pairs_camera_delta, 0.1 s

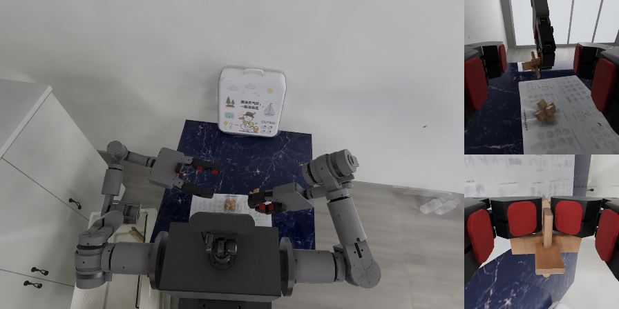R 95 256 1297, -77 29 56, -62 -50 -60, 1. L -82 127 1224, 96 29 -1, -26 84 -47, 106. Camera 1333, 1 -54 -84

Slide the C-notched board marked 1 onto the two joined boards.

R: position x=+12 y=+12 z=+14 rotation rx=-11.0 ry=+12.0 rz=+4.1 grip=-1
